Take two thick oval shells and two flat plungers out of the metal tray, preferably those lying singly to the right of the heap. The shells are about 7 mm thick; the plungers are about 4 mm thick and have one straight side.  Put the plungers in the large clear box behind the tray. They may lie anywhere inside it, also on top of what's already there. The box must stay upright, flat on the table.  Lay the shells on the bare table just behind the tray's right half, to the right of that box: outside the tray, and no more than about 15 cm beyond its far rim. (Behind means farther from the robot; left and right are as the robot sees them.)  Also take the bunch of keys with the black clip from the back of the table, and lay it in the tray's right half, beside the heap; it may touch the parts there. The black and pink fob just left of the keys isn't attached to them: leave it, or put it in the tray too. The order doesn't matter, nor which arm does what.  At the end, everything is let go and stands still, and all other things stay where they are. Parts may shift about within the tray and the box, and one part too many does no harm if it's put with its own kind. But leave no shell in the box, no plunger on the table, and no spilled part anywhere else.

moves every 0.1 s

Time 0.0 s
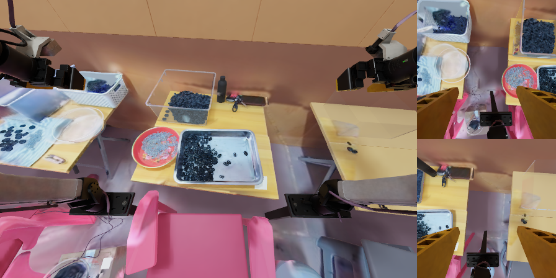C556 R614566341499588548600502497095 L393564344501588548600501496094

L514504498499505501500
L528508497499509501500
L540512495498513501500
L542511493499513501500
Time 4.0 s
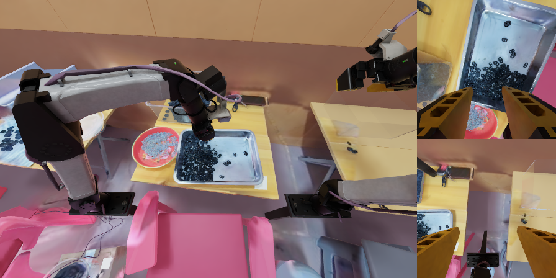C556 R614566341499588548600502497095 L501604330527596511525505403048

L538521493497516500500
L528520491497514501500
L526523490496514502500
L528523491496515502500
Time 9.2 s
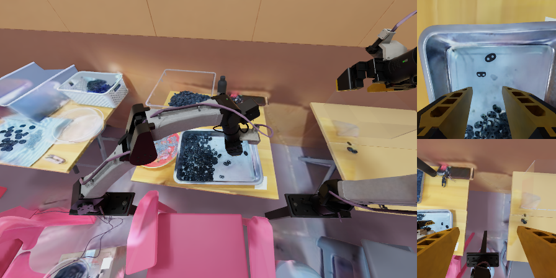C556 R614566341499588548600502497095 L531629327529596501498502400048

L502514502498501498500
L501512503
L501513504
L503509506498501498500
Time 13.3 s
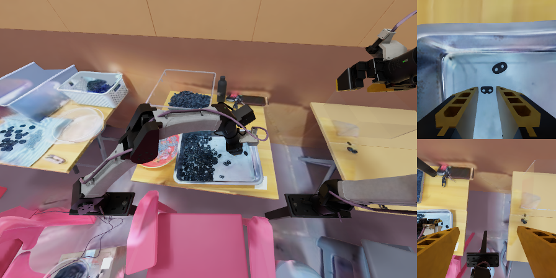C556 R614566341499588548600502497095 L535638330538592500498501400028

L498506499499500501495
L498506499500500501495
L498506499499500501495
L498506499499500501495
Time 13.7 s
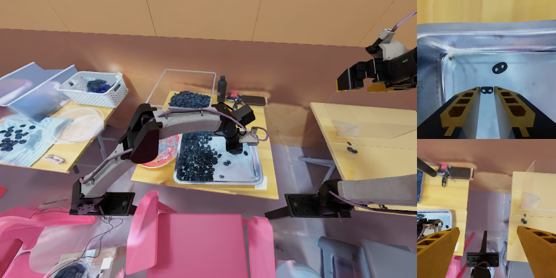C556 R614566341499588548600502497095 L535639330538592500498501400021

L498506499499500501495
L498506499499500501495
L498506499499500501495
L498506499499500501495
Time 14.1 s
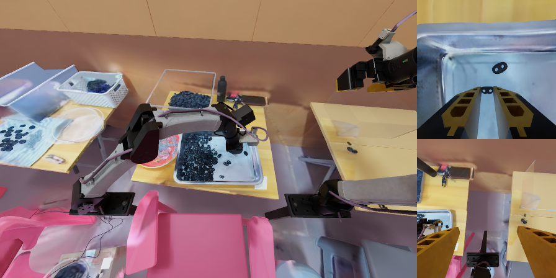C556 R614566341499588548600502497095 L535639330538592500498501400019

L498506499499500501508
L498506499
L498506499
L498505498
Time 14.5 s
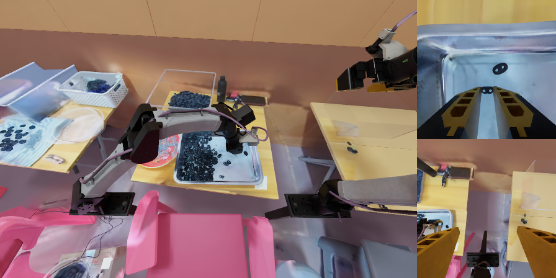C556 R614566341499588548600502497095 L536639330539592501498502400019

L497505498
L497505498
L497505498
L497505498
L497505498
L492492500499498501505
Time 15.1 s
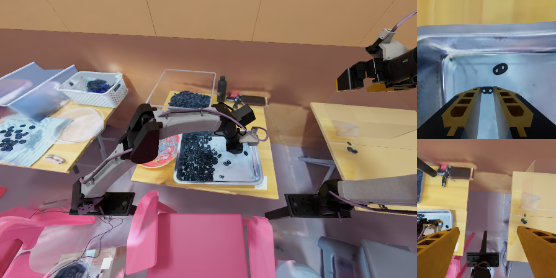C556 R614566341499588548600502497095 L536639330539592501498502400019

L486478502500495501500
L478458504500489500500
L472437507501484498500
L470416514502479495500
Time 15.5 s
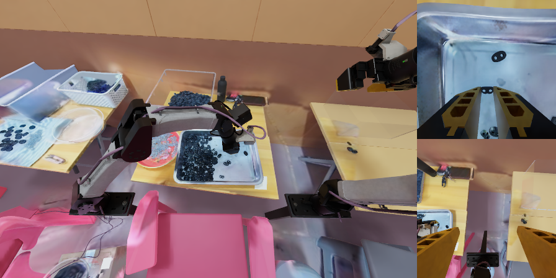C556 R614566341499588548600502497095 L529634330536593502506499400019

L481423515504483493500
L480422517504482493500
L471431518503481495500
L461430522502478496500
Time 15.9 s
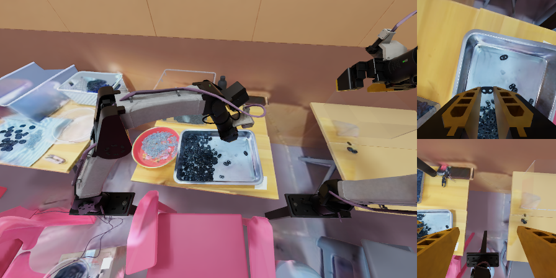C556 R614566341499588548600502497095 L524616335540591510523501403019

L454425531504476495500
L464439525504482495500
L463443526504482495500
L465455525503484496500
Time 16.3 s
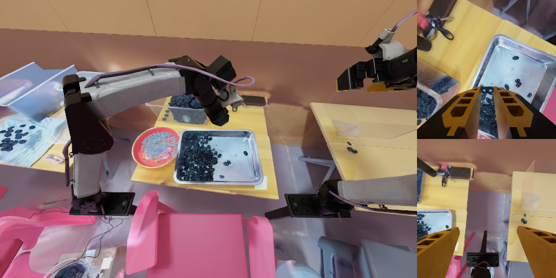C556 R614566341499588548600502497095 L514602344540590520541502409019

L463458527503484496500
L462455531504484495500
L470458523504487495500
L471461523505488495500
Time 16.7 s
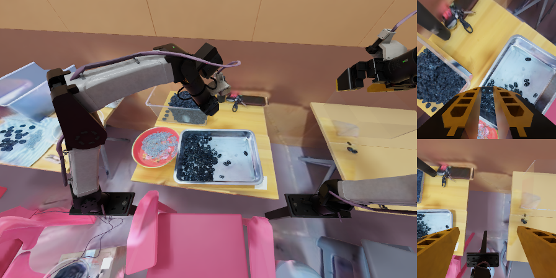C556 R614566341499588548600502497095 L504598353537590525554501416019

L471463524505488494500
L468462529506487494500
L471464525506488494500
L472470526505489495500
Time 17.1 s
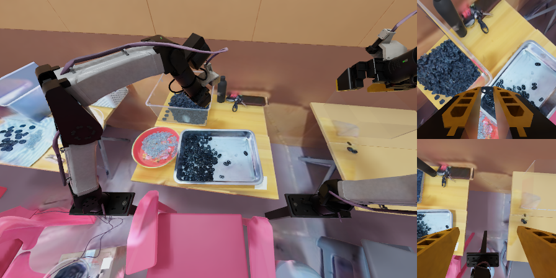C556 R614566341499588548600502497095 L496595362535589530564501423019

L474475527505490495500
L472478532506490495500
L477478527506491495500
L481485529505494495500
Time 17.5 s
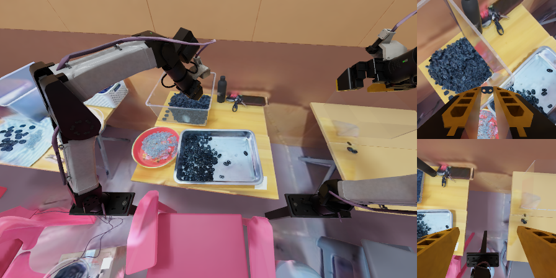C556 R614566341499588548600502497095 L488594371533588535571501430019

L484493529505498496500
L484500534504500496500
L487502529504501497500
L491512529503501498500
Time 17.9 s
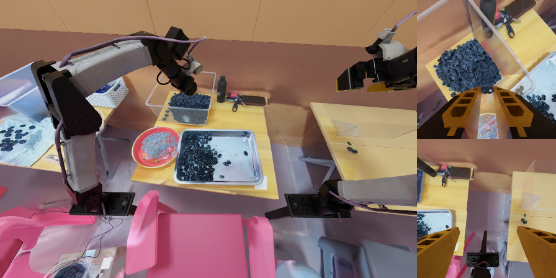C556 R614566341499588548600502497095 L482596380534587537574500432019

L497516528503502498500
L498521531503503498500
L498516525503503498500
L498516526504502498500
